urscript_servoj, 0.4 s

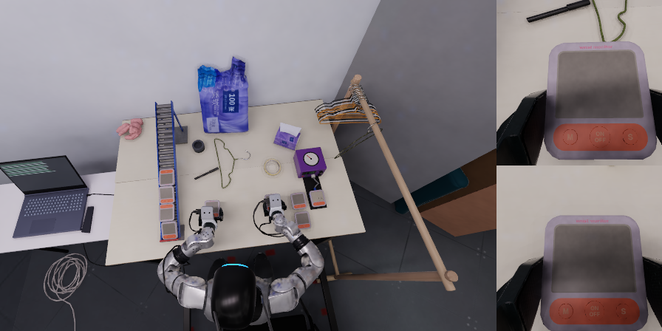R joints -41 -48 40 -4 83 36 -39, 380 -132 47, 74 11 -67, 16 -99 1, 70. L joints -25 48 -28 -33 -89 31 70, 321 142 98, 82 4 -56, 7 -100 3, 70. Camera 57 -45 1145, 42 3 -91, 4 -100 -2
servoj([-0.7082, -0.8326, 0.7002, -0.0657, 1.4457, 0.6292, -0.6786]) # right
rq_move(40) # right
servoj([-0.4361, 0.8298, -0.4831, -0.5763, -1.5586, 0.5461, 1.2242]) # left
rq_move(40) # left

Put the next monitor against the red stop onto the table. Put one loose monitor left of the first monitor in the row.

servoj([-0.6446, -0.8933, 0.6918, 0.0308, 1.3353, 0.5405, -0.4703]) # right
rq_move(79) # right
servoj([-0.7008, 0.4306, -0.7319, -0.0122, -1.2878, 0.4821, 1.1336]) # left
rq_move(79) # left
